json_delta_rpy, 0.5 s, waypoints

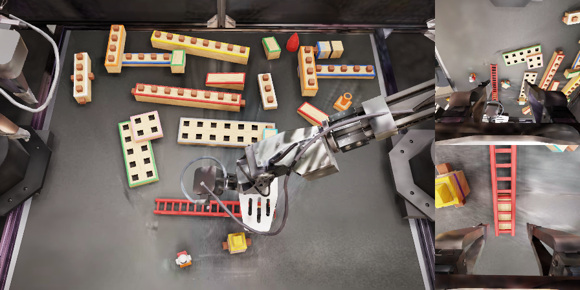R -76 -83 58, -1 -9 -100, 100 -5 0, 46. L -8 288 281, 0 -31 -95, 100 1 0, 49. Camera -254 2 729, 41 0 -91, 1 -100 0

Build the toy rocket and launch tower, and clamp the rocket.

{"right": {"position": {"x": -3.3, "y": -1.2, "z": -21.7}, "rotation": {"roll": 0.1, "pitch": 0.1, "yaw": 0.2}}, "left": {"position": {"x": 0.2, "y": -0.4, "z": 0.5}, "rotation": {"roll": 0.3, "pitch": -0.3, "yaw": 0.8}}}
